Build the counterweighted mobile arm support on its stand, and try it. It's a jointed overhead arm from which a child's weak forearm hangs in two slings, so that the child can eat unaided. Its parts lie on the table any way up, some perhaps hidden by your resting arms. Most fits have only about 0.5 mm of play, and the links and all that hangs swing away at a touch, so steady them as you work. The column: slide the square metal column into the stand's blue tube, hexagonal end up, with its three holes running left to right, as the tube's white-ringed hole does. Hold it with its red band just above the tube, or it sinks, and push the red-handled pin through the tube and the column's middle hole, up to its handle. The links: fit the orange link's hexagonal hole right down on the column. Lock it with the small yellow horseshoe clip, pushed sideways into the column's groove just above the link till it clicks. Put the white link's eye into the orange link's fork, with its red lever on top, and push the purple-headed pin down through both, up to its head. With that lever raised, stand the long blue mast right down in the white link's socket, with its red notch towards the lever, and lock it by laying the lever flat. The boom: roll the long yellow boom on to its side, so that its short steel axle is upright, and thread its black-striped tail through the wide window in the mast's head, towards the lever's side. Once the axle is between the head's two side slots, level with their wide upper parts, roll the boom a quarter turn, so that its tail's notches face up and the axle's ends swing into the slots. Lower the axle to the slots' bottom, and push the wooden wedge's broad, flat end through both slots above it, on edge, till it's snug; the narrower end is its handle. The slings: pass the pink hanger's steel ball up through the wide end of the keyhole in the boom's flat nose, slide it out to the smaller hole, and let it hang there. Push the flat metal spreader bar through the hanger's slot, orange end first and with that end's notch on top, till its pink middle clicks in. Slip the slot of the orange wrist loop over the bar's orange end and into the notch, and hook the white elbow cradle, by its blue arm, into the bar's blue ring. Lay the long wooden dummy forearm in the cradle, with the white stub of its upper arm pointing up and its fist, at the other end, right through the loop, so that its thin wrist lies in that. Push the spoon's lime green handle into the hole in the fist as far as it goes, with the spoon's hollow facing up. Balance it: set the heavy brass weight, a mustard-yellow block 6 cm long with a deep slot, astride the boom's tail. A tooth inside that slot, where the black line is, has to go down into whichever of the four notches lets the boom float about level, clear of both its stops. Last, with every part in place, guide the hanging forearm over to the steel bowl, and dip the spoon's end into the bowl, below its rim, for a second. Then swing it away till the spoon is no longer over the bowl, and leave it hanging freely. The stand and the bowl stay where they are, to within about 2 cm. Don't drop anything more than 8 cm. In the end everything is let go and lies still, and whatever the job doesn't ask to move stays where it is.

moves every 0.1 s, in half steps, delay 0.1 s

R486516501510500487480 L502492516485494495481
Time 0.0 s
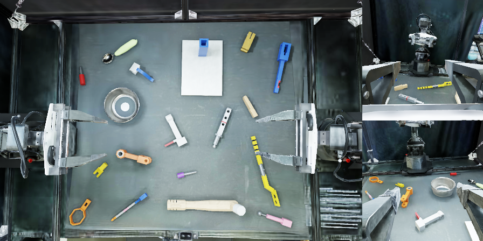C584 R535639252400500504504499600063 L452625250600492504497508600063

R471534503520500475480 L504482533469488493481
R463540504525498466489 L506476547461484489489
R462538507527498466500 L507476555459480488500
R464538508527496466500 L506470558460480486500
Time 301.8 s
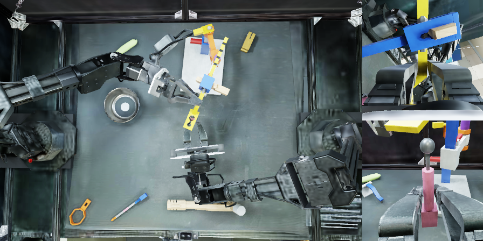C584 R497675267490497599599500510012 L504642275592503461510594532011

R500466494
R498478494
R498484494
R500490496498498501490
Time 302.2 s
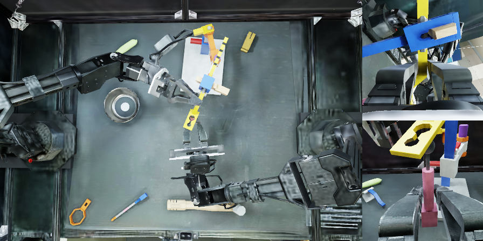C584 R497672267491497600600502509012 L504642275592503461510594532011

R501496497
R500496496
R501496497
R501496497
R503494497
R503494497
R503494497
R503494497
R503494497
R500494496
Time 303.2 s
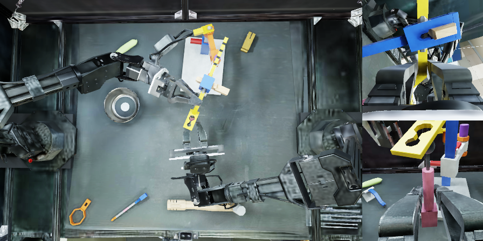C584 R497672267491497600600502509012 L504642275592503461510594532011

R500498496
hold
hold
hold
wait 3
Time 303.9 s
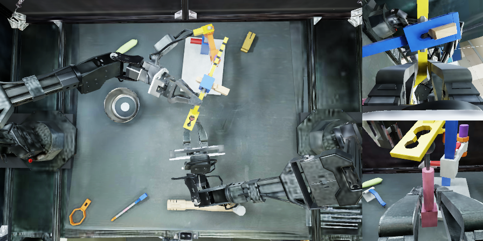C584 R497672266490498600600502510012 L504642275592503461510594532011

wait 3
R499492496501500497490
R499486496
R497482493499498498490
R496478491
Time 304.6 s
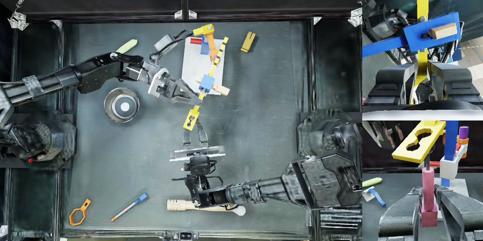C584 R497671266490497599600501510012 L504642275592503461510594532011

R494478491
R494478491498498501490
R494474491
R494474491497496503490
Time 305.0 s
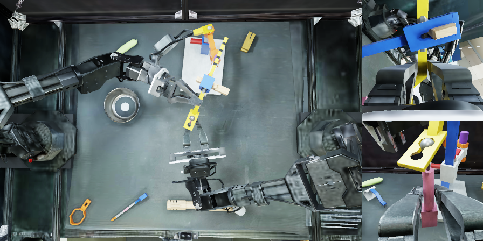C584 R497668264489498599599498511012 L504641275592503461511594532011

R494480496
R494486496
R494492496
R495494498
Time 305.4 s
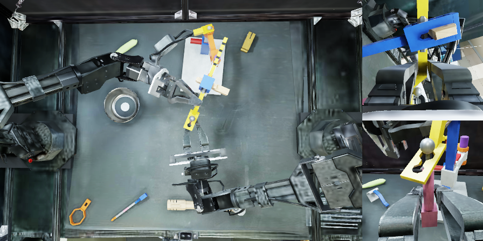C584 R497666264488499599599499512012 L504642275592503461510594532011

R495494498
R495494498
R496494500
R495494498
R496494500
R495494498
R495496498
R496496500
R496496500
R497496497
R497496497
R496496500
R496496500
R496496500
R494498496
R493502492497498503490
R493506488
R494508485
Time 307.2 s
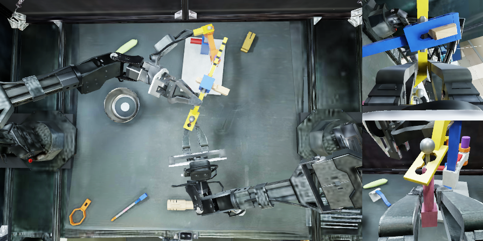C584 R496665263487500599599500513012 L504642275592503461510594532011

R492510486
R492512486
R493518488
R493520488
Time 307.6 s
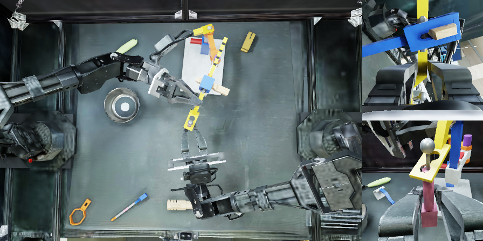C584 R495665261486501599599502514012 L504642275592503461510594532011

R496522491
R499524496
R500524500
R498522501
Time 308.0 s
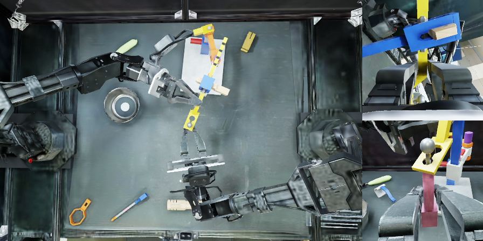C584 R495666259486501599599502514012 L504642275592503461510594532011

R498520501
R498518501
R498516501
R498516501
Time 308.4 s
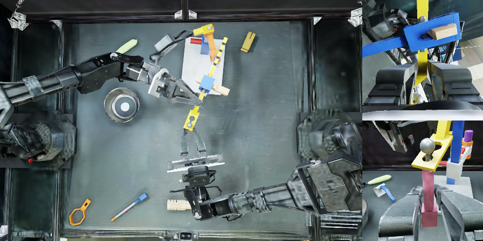C584 R495667259486501599599502514012 L504642275592503461510594532011

R500514500
R500514500
R498512501
R498510501
R500510500
R500510500
R498510501
R500510500
R500510500
R498510501
R500510500
R500510500
R500510500
R500508500
R498514501
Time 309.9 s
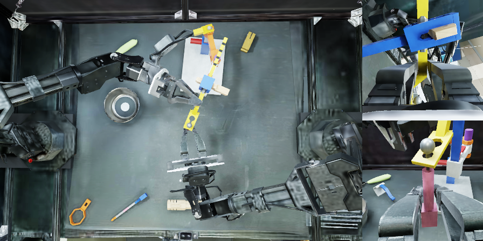C584 R495668259486501599599501514012 L504642275592503461510594532011

R498516501
R500512500
R500508500
R501508502500500500526
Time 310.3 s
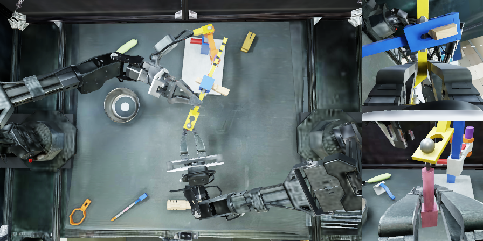C584 R495669259486500599599501514012 L504642275592503461510594532011

R501508502500500500526
R501508502500500500520
R501506502
R501506502
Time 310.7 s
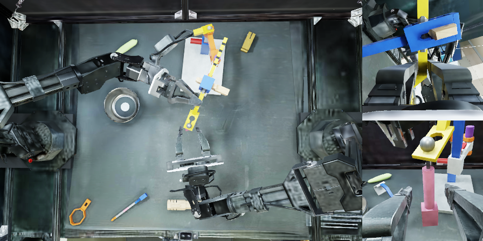C584 R495669259486500599599502514036 L504642275592503461510594532011

R501506502
R501506502
R501504502
R501504502
R501504497
R502504493
R504502473
R508500454
R504502440494500500500 L500500500500500500526
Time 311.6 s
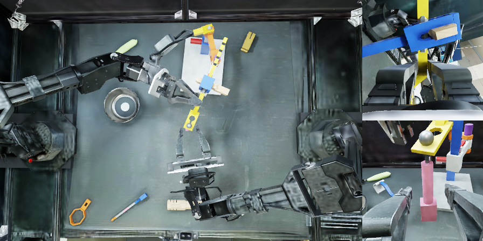C584 R495670257486500599599502514036 L504642275592503461510594532011

R500508435488500503500 L500500500500500500526
R494518446475502508500 L491500504500500500520
R489526457466504511500 L481500507
R486528465460506514500 L462500517501498502500
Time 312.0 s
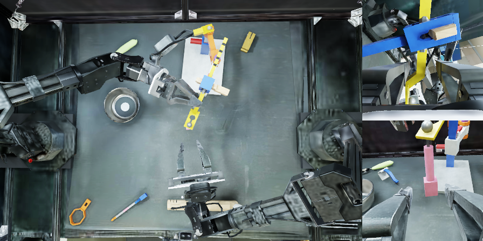C584 R495672247487509599599506513036 L504642274592503460511594532035

R483528468456506515500 L444498527
R484526470454506514500 L443494525509494507500
R484522472455506516500 L450496520516492513500
R485514474455508516500 L466498507527490519500
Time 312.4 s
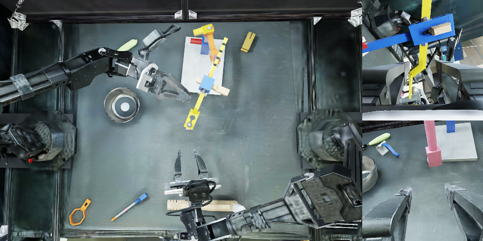C584 R493678241489533594599515506036 L497642278592507462507594534035

R487504477454510518500 L478502504533486524500
R486496480454512520500 L484506502537482524500
R484492482454514520500 L485508495537482524500
R483492483454514518500 L484510493539482523500
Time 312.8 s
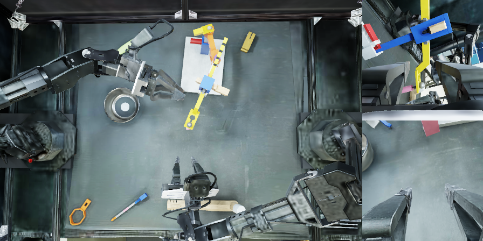C584 R491682235491555583597523496036 L494641279593525474491586551035

R483490483454514518500 L483510494540480521500
R480488482454516520500 L482516492542480518500
R479486480454518520500 L480518493543480515500
R477486479456518520500 L479522491544480513500
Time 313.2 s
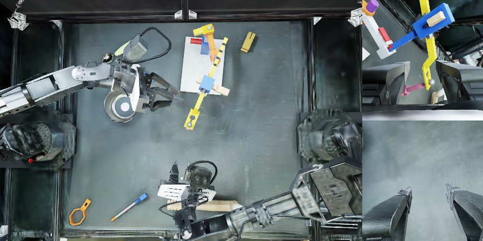C584 R489683231492574567594528480036 L492642277592539493475570567035

R476486477455518518500 L479522491545480510500
R473486476455518518500 L478528489545482506500
R471484477455518518500 L478530489548484502500
R466484473456520520500 L480534488549488498500
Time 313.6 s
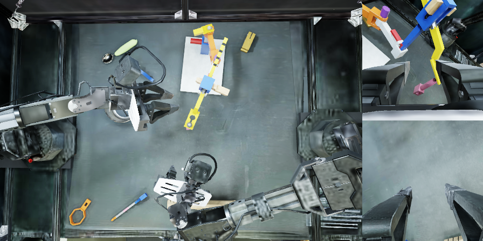C584 R486684227492588547589528463036 L489646274589542514464551578035

R463486472456520520500 L481536484550490495500
R458486469455522518500 L483538483555498491500
R453488467457522517500 L486538475556502489500
R447496463456522515500 L492546473551508488500
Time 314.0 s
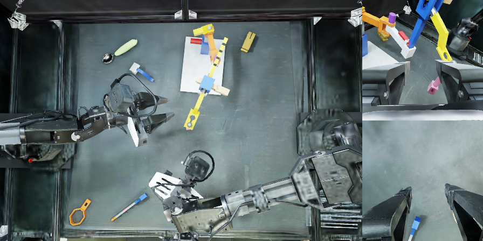C584 R481684222489596525580523445036 L486651271589533530460530586035

R445508459458522514500 L493548471546510486500
R439516455458522512500 L496554467542516486500
R435516455458520512500 L499554466536518483500
R450508472471514509500 L500540472524516490500
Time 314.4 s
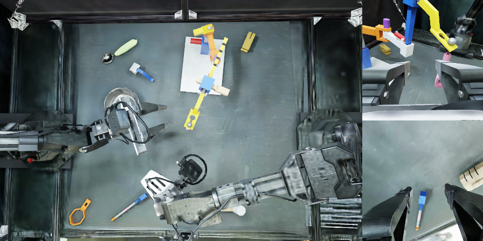C584 R473687214485599502571513431036 L485660266593517533465511593035

R455506479478512509500 L500536474516516492500
R456504476478512509500 L500538474512516491500
R456504476478512509500 L501538476512516491500
R459502484481510507500 L499534481510514494500
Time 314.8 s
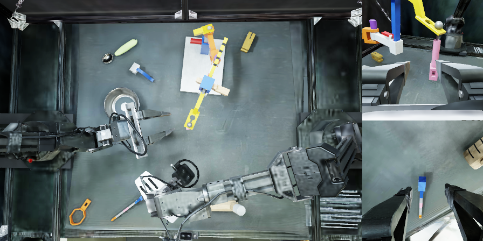C584 R466690209481598490565505425036 L486665262596507526474504597035

R472496494487506505500 L496522491506508498500
R477494496491506506500 L495522493503508497500
R478492498491506506500 L495524493501508497500
R477492496491504506500 L495526493501508497500
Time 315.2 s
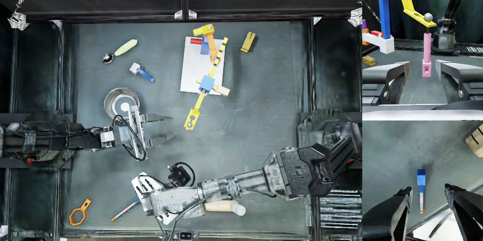C584 R463692207480597484563501422036 L487668259598503520480501598035

R480492497491504506500 L495524493501508497500
R478490500493504505500 L495524493501508497500
R481492501493504505500 L494520496501506497500
R484490504495504504500 L494516496
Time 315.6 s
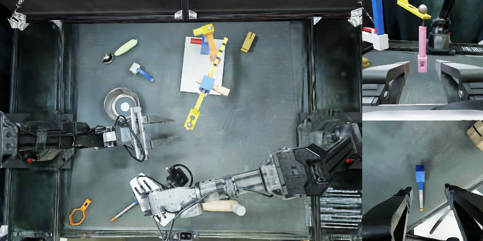C584 R461692205479596482562499421036 L488671257599501516484501599035

R488488507495504504500 L493514498499504498500
R488486507 L493512498
R488486509 L492508501
R490488508 L493506503
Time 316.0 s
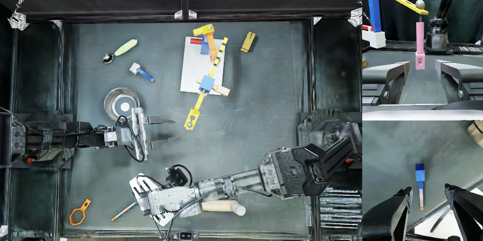C584 R461693205478596481561498421036 L488672256599499514486501599035

R490488508 L493506503
R490488508 L493506503
R490488508 L493506503
R490488508 L493506503
R490488508 L493506503
R490488508 L493506503
R493488505 L493506503
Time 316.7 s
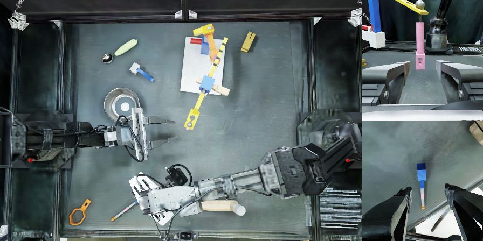C584 R460693205478596480561498421036 L488672256599499514486501599035

R494488502 L493506503
R493488505 L494504500
R493488505 L496502500
R493488505
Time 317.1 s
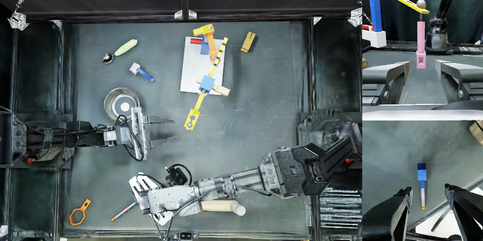C584 R460692205478595480561498421036 L487673257599499513487502599035

R494488502
R494488502
R493488503
R493488503
R495490504
R495492504
R495492504
R495492504
R495492504
R495492504
R495492504
R496492501
R498494501
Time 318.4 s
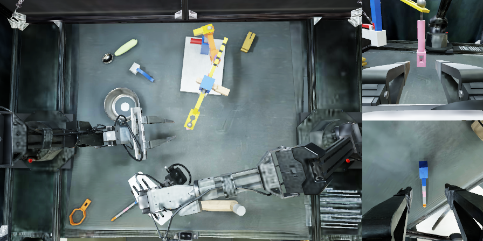C584 R460692206477595480560498420036 L487673257599499513487502599035

R497494499
R497494499
R500496500
hold
hold
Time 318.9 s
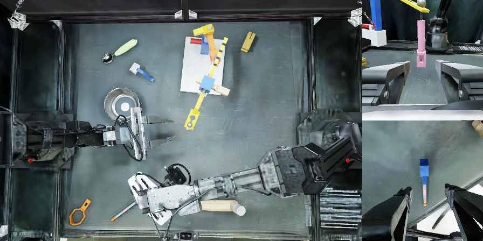C584 R459691206477595480560498420036 L487673257599500513487502599035

R497520499 L519506505503496501500
R495538498 L533510508503494501500
R497542497 L534508504
R499546496 L536502499
R500546496 L536500499
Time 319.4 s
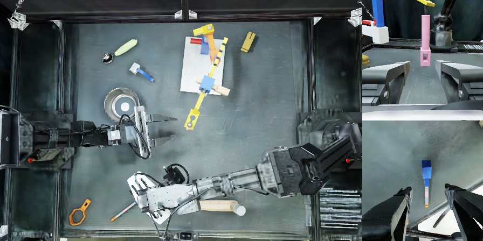C584 R458694205475595479560498420036 L490675259599501517483501599035

R502546495 L536498499
R502534495 L530496499
R504530494 L526496500
R503528497 L526494500
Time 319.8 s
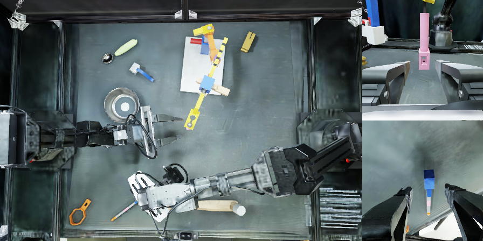C584 R457699205475595480559498420036 L494676259599501516484501599035

R504528494 L526494500
R504524494 L527494502
R504520494 L520494503
R504516494 L519494503
